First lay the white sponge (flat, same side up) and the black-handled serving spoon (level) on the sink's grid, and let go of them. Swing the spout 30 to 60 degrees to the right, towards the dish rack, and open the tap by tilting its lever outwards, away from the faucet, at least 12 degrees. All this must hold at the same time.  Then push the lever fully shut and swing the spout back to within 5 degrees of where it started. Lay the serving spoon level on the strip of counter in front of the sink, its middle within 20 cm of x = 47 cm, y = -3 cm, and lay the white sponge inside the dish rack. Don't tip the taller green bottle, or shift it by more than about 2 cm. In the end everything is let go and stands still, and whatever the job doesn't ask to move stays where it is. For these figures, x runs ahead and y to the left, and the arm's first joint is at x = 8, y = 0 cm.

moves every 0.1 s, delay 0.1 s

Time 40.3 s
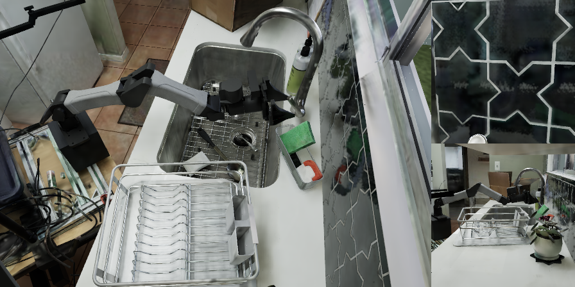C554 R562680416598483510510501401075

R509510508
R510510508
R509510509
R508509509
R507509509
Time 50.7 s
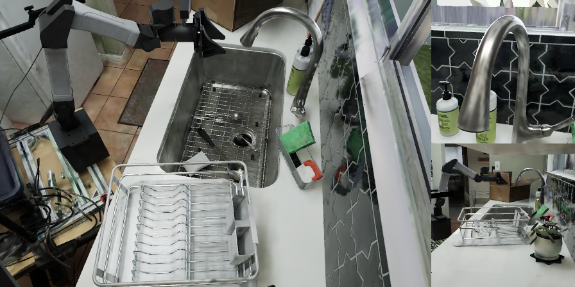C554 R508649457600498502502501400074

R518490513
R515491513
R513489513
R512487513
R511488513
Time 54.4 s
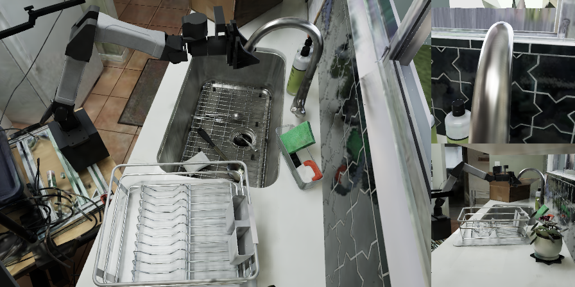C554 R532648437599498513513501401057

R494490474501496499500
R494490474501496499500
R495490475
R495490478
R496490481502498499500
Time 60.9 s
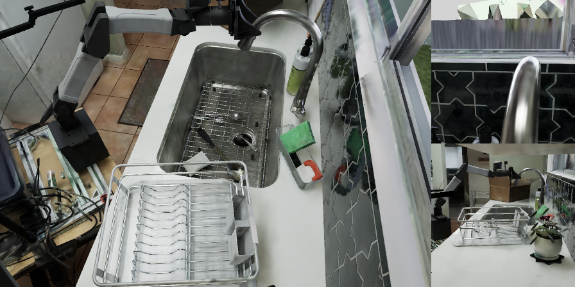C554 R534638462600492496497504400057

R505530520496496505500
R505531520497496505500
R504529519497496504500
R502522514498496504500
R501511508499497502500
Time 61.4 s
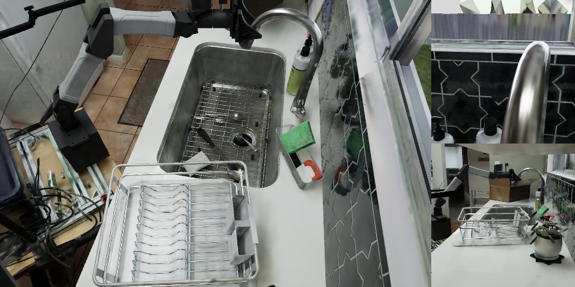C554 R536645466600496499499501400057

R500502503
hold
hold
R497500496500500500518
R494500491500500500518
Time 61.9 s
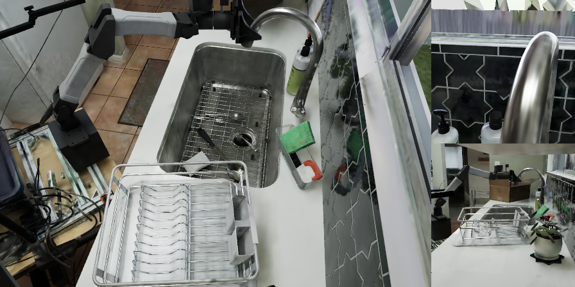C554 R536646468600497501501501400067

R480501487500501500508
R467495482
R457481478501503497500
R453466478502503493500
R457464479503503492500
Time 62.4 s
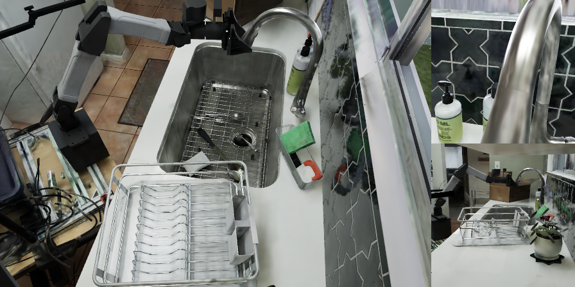C554 R525654466600501504504499400075

R463478471502503494500
R468493462501504495500
R471504455500503496500
R481500461500504497500
R490498456500504496500
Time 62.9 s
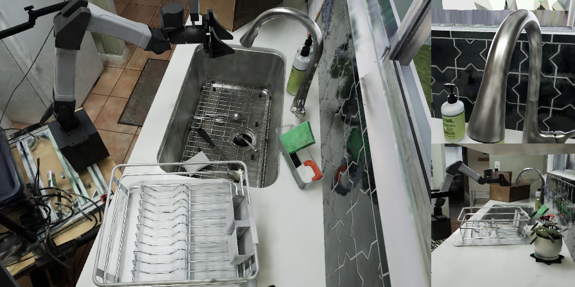C554 R513656459600497505505501400075

R494497454501503494500
R495502448501502494500
R495499458500503496500
R502501463500502496500
R510503464500501495500
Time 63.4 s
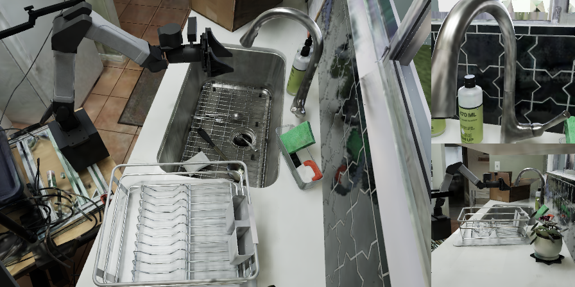C554 R513660446600492505505501400075

R515513462500500496500
R513522464
R516522466
R520512467501501497500
R525510465501501495500
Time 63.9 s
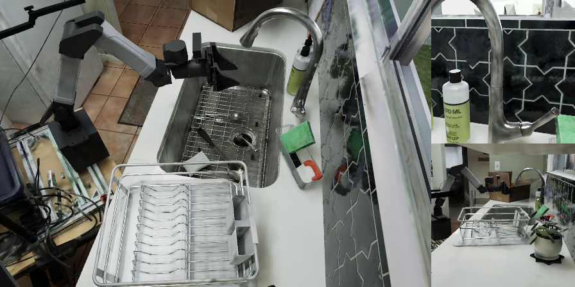C554 R519668437599490508508500400075

R519505467501502496500
R519506467502502497500
R522503467502501495500
R526506463502501495500
R518506466502502497500
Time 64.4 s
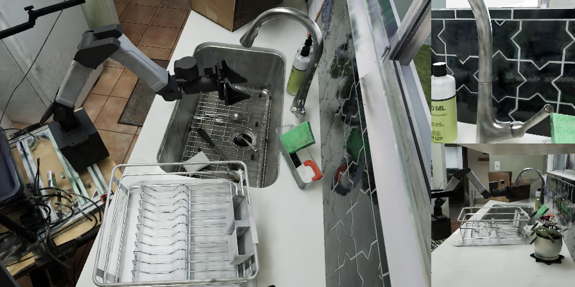C554 R527674429599488510510500401075

R518507466502502497500
R522504466502502495500
R524505465502502494500
R527508462502502496500
R531508463502502497500
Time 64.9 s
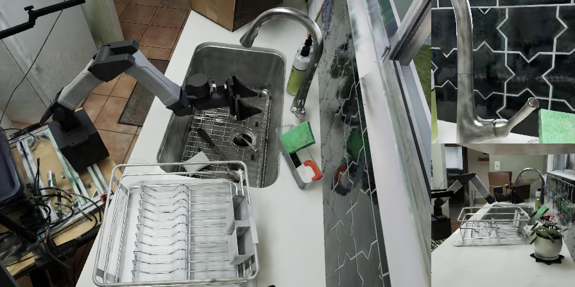C554 R538683419598486512512501401075

R533501470502502497500
R531497477501502497500
R529492483501503497500
R527490485501503497500
R525490485502504498500
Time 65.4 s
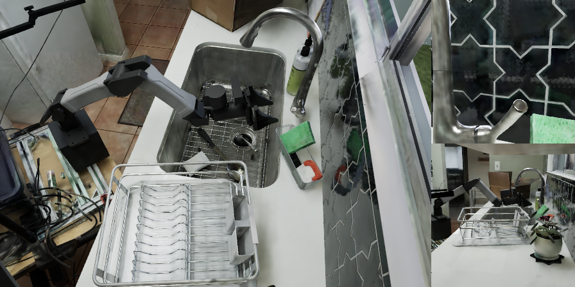C554 R551685415598484513514501401075

R523491485502504498500
R519492484502505498500
R516492484501505498500
R514493484501505499500
R512493485501505499500
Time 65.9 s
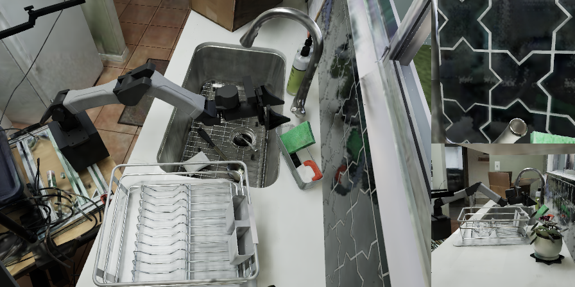C554 R559684415598484513514501401075

R510492486501505498500
R510492486501505498500
R507494487501504499500
R506495487501504499500
R506495487501504499500
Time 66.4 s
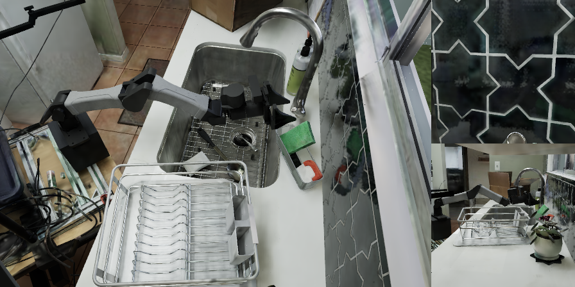C554 R563682415598484513514501401075

R506495487501505499500
R506496487501505499500
R506495488501505499500
R505495488501504498500
R503495489501504498500
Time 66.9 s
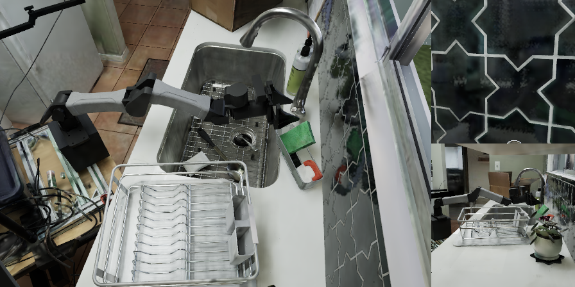C554 R565682415598484513514501401075

R502496489501504499500
R501497488501505499500
R501496488501505499500
R500496488501504499500
R500496489501504499500
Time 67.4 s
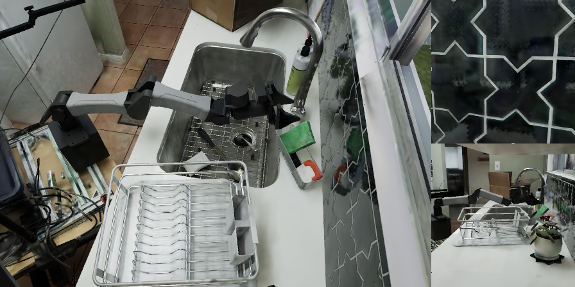C554 R566682414598484513513501401075

R500497490501503499500
R500497491501503499500
R500497494
R500498497
R500499498
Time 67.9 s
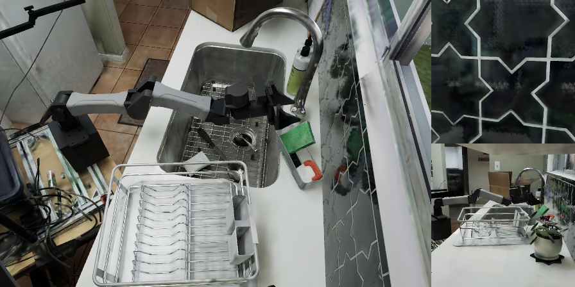C554 R566681413598483510510502401075

hold
hold
R500499503500499500460
R500499506500499500460
R500499510500498500472
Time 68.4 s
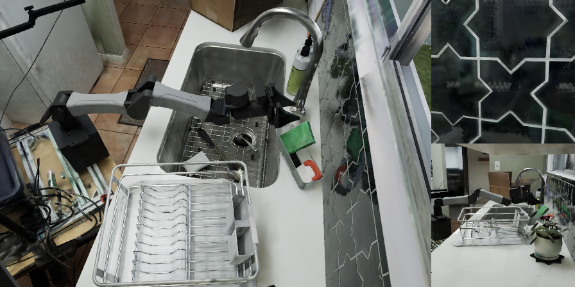C554 R566681413598483510510502401037

R500499514500498500493
R500500517500497500500
R500500521500496500500
R500501524500496501500
R500502526500496501500
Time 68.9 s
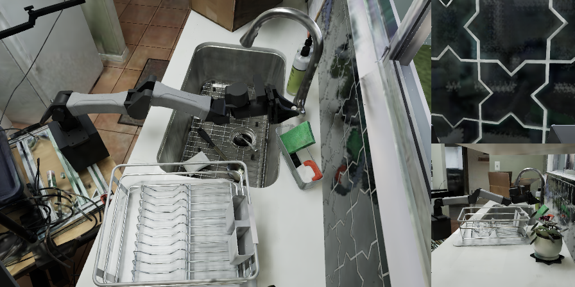C554 R566681413598482509510502401030

R500502528499495501500
R500502530499494501500
R500501531499494501500
R500501530499494501500
R500501528499494501500
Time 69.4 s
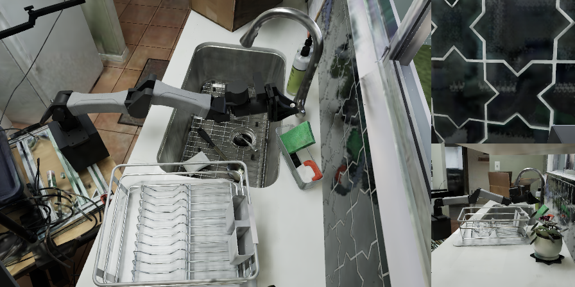C554 R566680417598482510510503401030

R499502525499495501500
R499504521499495501500
R499505518499495502500
R499506517499496502500
R499506517499496502500
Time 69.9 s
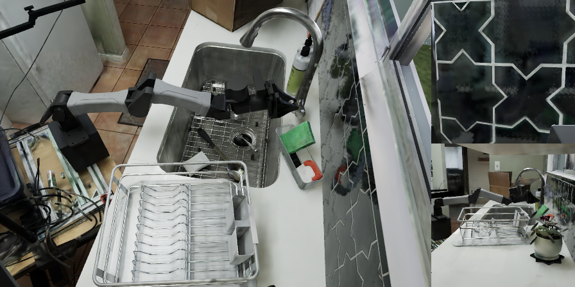C554 R566680419598481511512503401030

R499506517499496502500
R499505515499496502500
R500502512499497501500
R500498506
R500497501
R500497500
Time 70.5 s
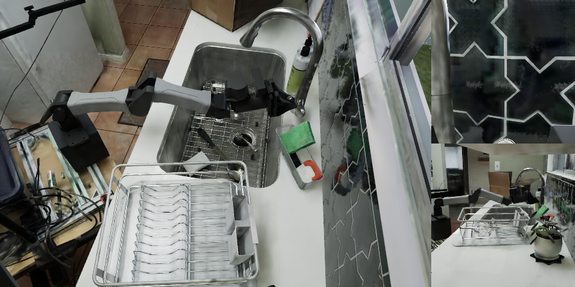C554 R566682423598483514514503401030

R500497500
R500497500
R500496500
R500496500
R500495500
R500495500
R500495500
R500495500
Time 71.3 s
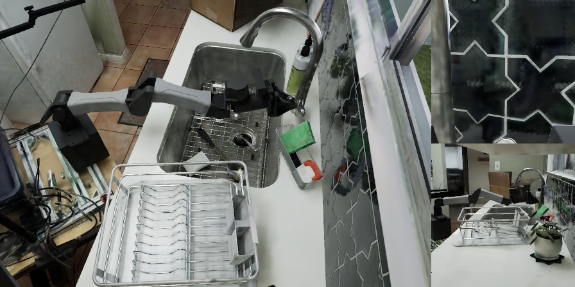C554 R566682423598484514515502401030

R500496500
R500496500
R500496500
R500496500
R500496500
R500496500
R500496498
R500496496
R500496493500501499540
R500497490500501499540
R500498487501503500530
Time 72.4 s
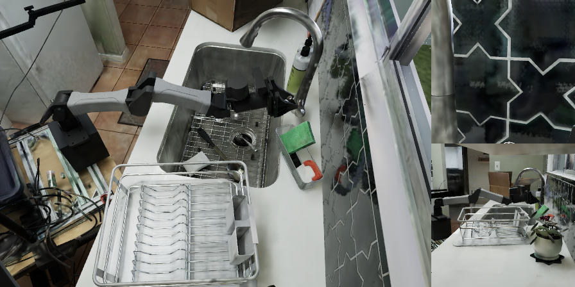C554 R566681424597483517517501401066

R501497483501504500509
R500490481501505500500
R500484481501505499500
R498478482501505500500
R497467483501505500500
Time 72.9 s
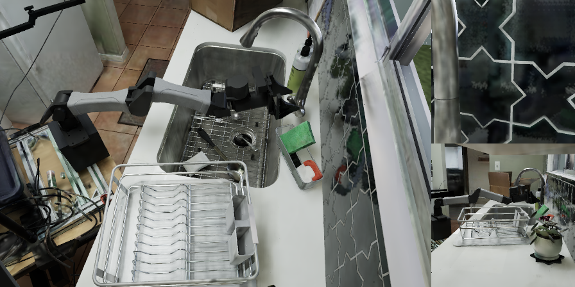C554 R566680424597484518518501402074

R493464483501505499500
R489467482501505499500
R488481482501505500500
R489494481501505502500
R489503481501505503500
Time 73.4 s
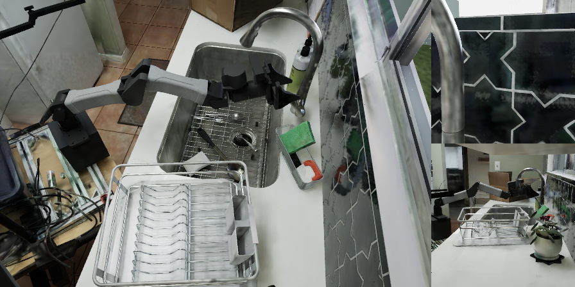C554 R563667425597481518519501402074

R488505480501505503500
R486501479501505502500
R485494478501506500500
R480491477501506500500
R476492477501506500500
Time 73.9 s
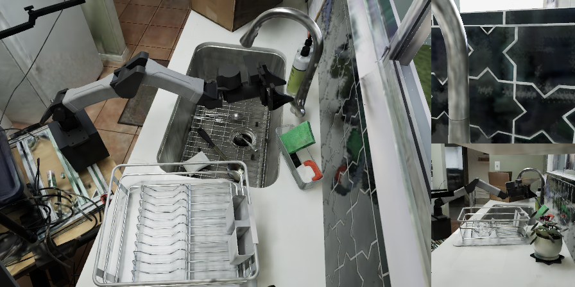C554 R557669424597483518519501402074

R469496476501506501500
R465500476501506501500
R460506477501506503500
R457510477501506505500
R466509479501506504500
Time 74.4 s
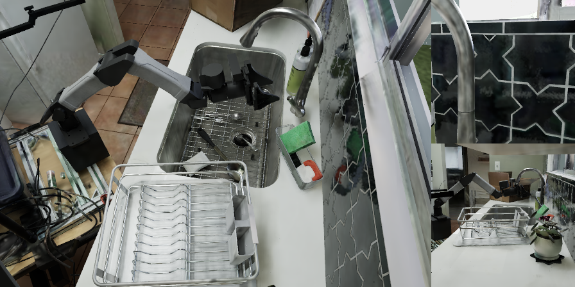C554 R544669422597484518518501402074

R466511480501506505500
R462515481500507507500
R457519481500507508500
R469512480500507505500
R470514483500510507500
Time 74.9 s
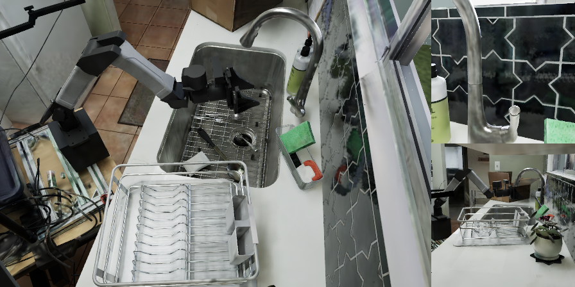C554 R530673422598492517518503402074

R466520486500512511500
R460524489500514513500
R461526494500517516500
R462529502501519518500
R470523499500517513500
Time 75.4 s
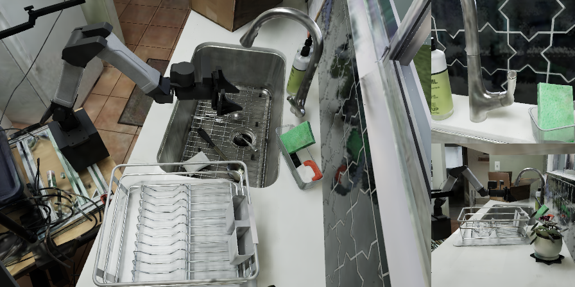C554 R517681425599510509508506401074

R471523497501520513500
R469528496502523517500
R466532500502525520500
R466530503502525519500
R470528500503526517500
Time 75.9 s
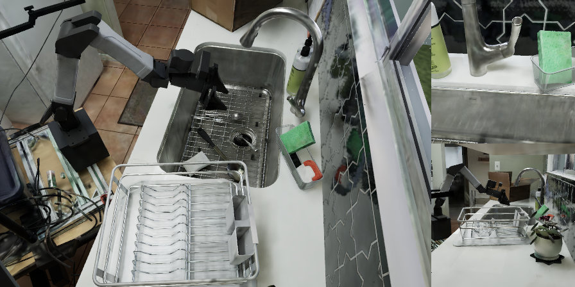C554 R505693434593537494491506401074

R476522497503527514500
R484517496504528512460
R487522498505527512460
R488534498506526513473
R487546498507525516495
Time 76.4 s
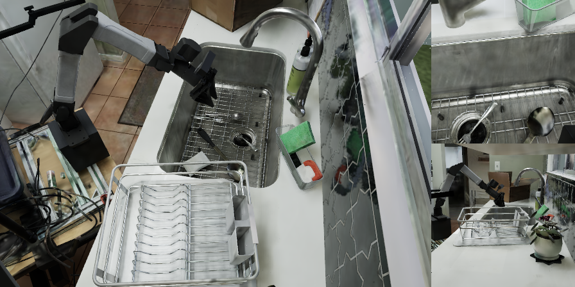C554 R496701440577559476466507406023

R489551497507525516509
R493549498508524514500
R497547498509524513500
R497549498510523513500
R499551499511522513500
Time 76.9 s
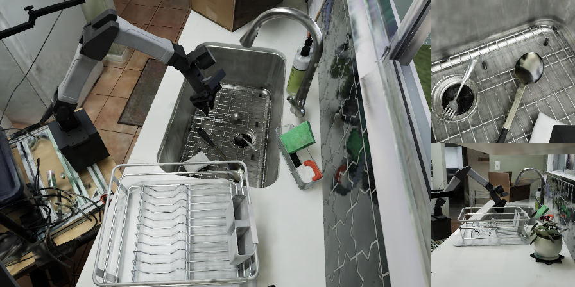C554 R491717443552580468443505418031

R498554498512521514500
R498556496512521515500
R498554493511521514500
R498542491508517510500
R497537491505512507500
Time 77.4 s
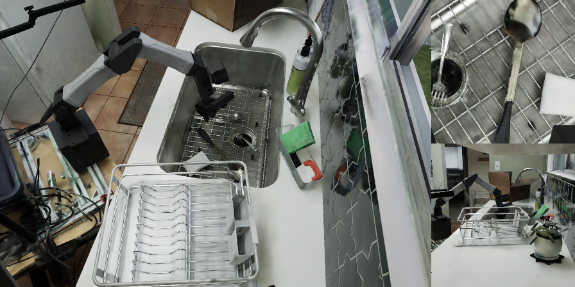C554 R491733448529592474426504433031

R497533491502509505500
R496533489500507505500
R492534486499506506500
R491532485498506506500
R492528484498505505500
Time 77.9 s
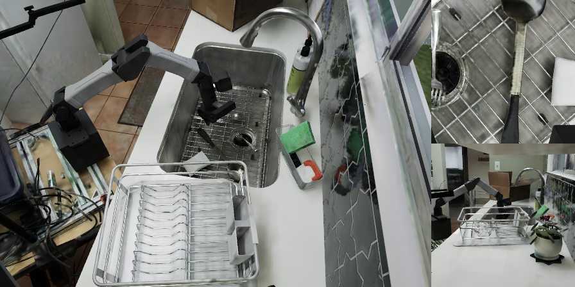C554 R491740450525594478422506438031

R494526483497505505500
R494525483497505505500
R493526483497505505500
R492526483497505505500
R491524483497504505500
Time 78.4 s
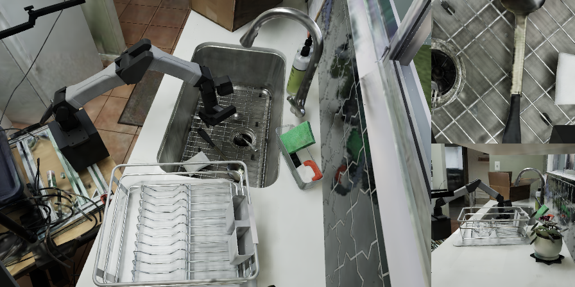C554 R492744450523595479421506439031

R492520482496504504500
R492518482496503504500
R492517482496503504500
R492517482496503504500
R492517482496503504500
R493515484496503503500
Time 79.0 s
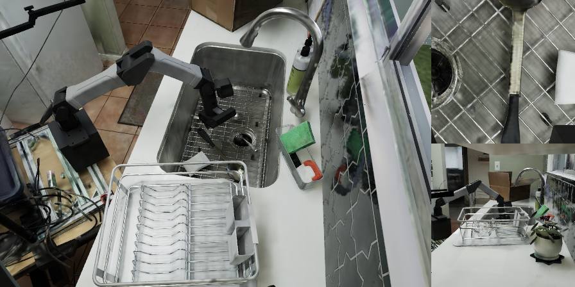C554 R491746449521596479420504441031

R495510488496502502500
R496505494497501501500
R497503497
R497502499
R496502500
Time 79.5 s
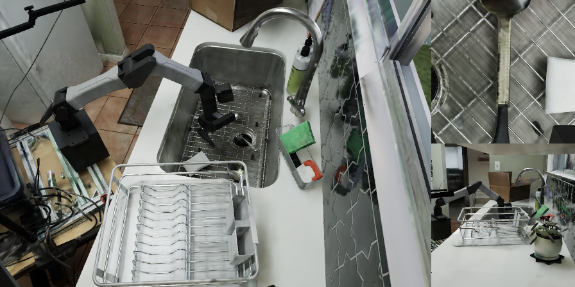C554 R491748446519595476418502442031

R496502500
R496503500
R497502501
hold
hold
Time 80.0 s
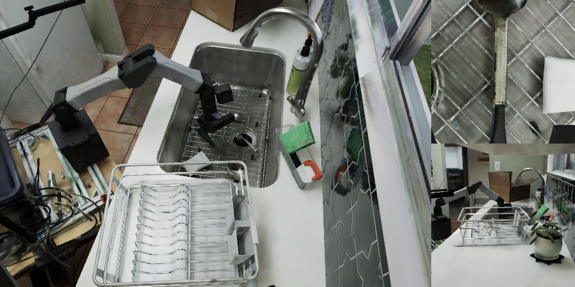C554 R490749446518595475418501442031

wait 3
R503509499
R505518497
R507530495
R513535493
R517527492501500497500
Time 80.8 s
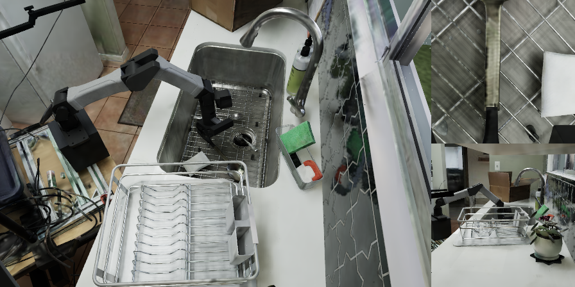C554 R487759445515596475418497443031

R519517493501500496500
R500500500500500500500
R500500500
R496500499
R497499499
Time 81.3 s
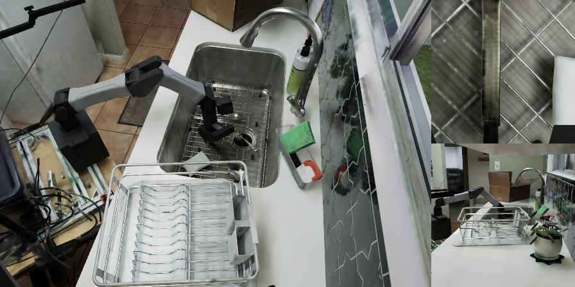C554 R489762444516596475418499443032

R498499499
R498497499500500501507
R499495500500500500507
R503494499
R506492499500500498500
R510491499
R512491498500500497500
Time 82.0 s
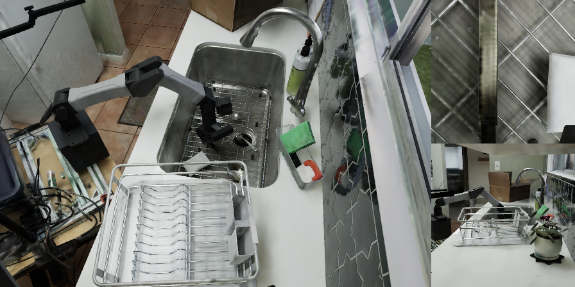C554 R488763444514596475418497443039

R515492497500500496500
R516492496501499495500
R515493496500499495500
R512494497500499496500
R510494498
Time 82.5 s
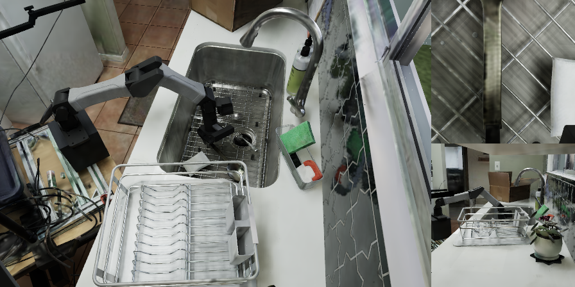C554 R489762443515596475417498444039

R509494498
R510494498
R509494499
R508494499
R507495500
R506495500
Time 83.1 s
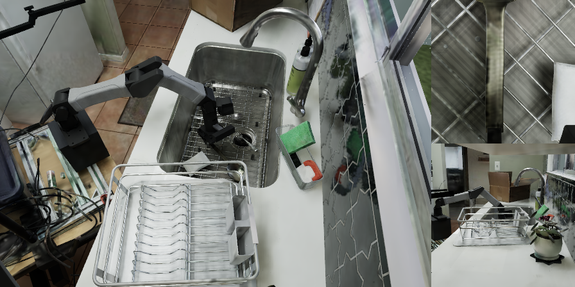C554 R491762443517595475418499443039

R504496500
R502497500
R501498500
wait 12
R501500500
R502502500
R502505499
R503508499
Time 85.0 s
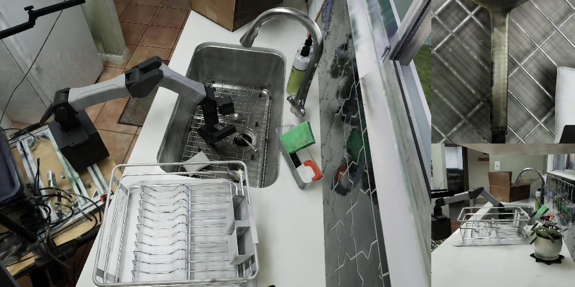C554 R492761443518595475418501443039

R502511498
R500516498501501501500
R496522497
R492527497500500504500
R490527498500500504495
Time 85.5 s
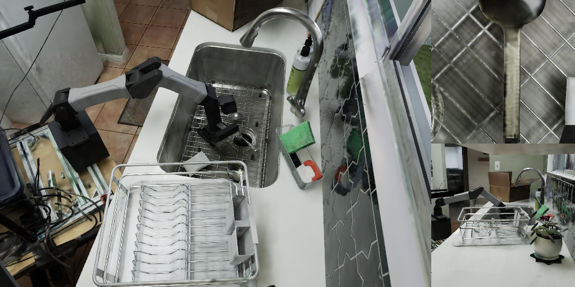C554 R496760442521594475417504444039

R490523500500500504495
R491519501500500503500
R492518501500499503500
R491518500500499503500
R490518500500500504500
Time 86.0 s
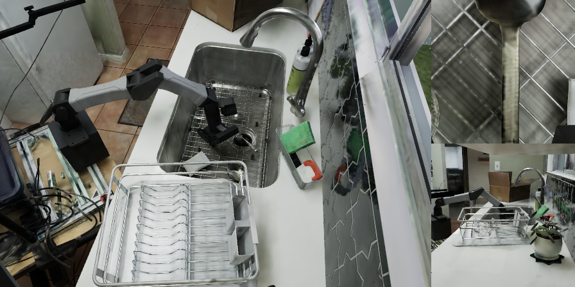C554 R496762442521595475417504444033

R490518500500500504467
R489518500500500504467
R488517501500500504482
R487518503501500504500
R487518503501500504500
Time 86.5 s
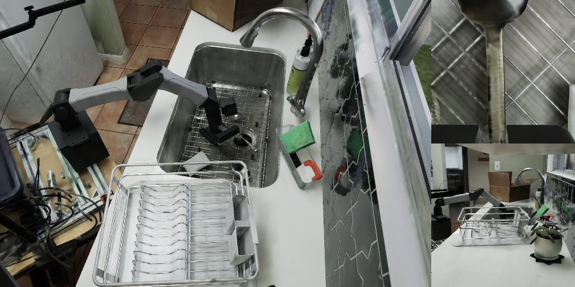C554 R497762441522594474418503443000

R487518503502500504500
R487511503502500504500
R486504503501500504500
R486494503501500504500
R486483503501500504500
R488483503502500504500
R493483504502500503500
R497483504
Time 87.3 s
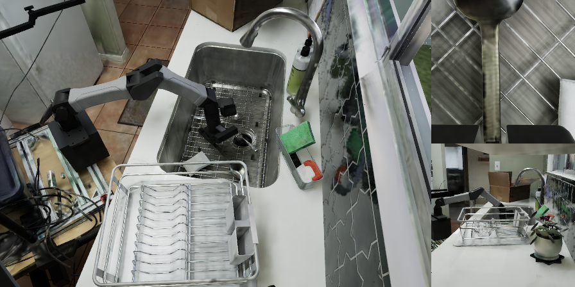C554 R493762441518595474418500443000

R500483505
R502483504
R503483504
R503483504
R505485503
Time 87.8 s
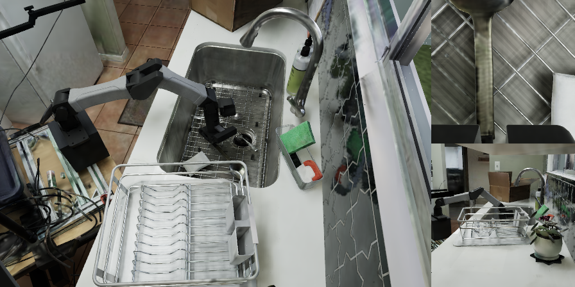C554 R492760441516595475418499443000

R504490502
R500497501
R497503500
R497504500
R499503500
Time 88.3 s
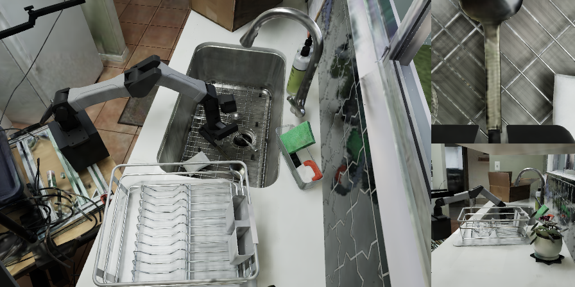C554 R493757441518595476418501443000

R499502500
R499502500
R499502500
hold
hold
R499502499
R499502499
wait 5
R500504501499499500536
R500506502499499500536
R501509503499498500528
R502512504499498500506
R503515505
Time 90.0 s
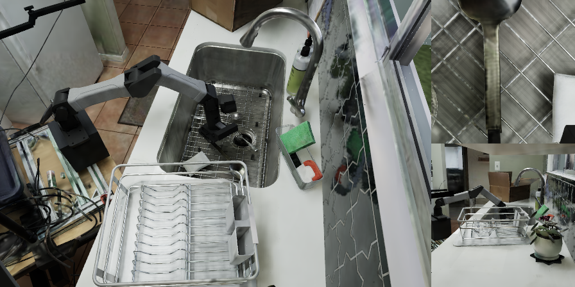C554 R494757442518595476417501444036

R503519505499497500500
R502520504499497500500
R502520502499497500500
R503515503499497500500
R505513502499497499500
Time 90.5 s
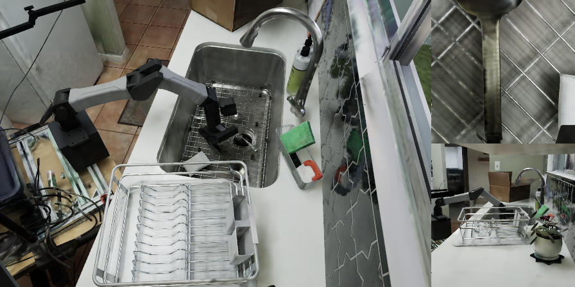C554 R494762442517595476417501444036

R506513502499497499500
R505513501
R503516500
R501517499
R501516498
